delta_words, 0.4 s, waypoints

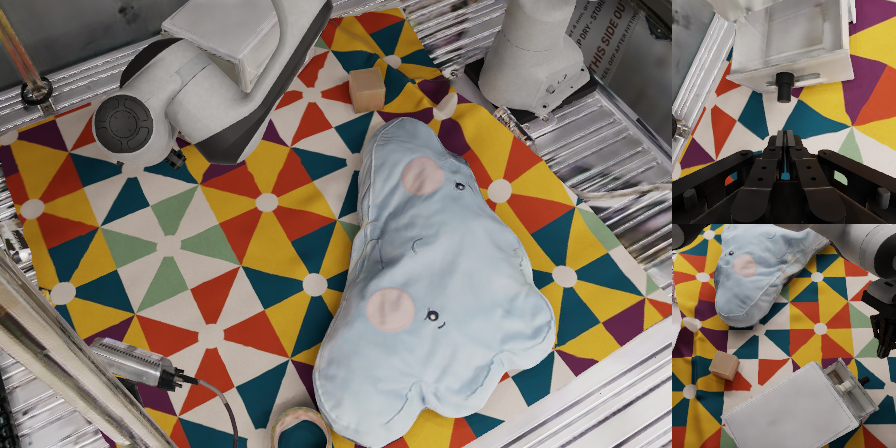R -307 850 661, -17 82 55, 78 45 -43, 2. Camera 976, 0 86 51, 100 0 0

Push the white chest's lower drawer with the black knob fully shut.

R left 14 down 49 away 24 tipnear 1 ccw 1 close 1
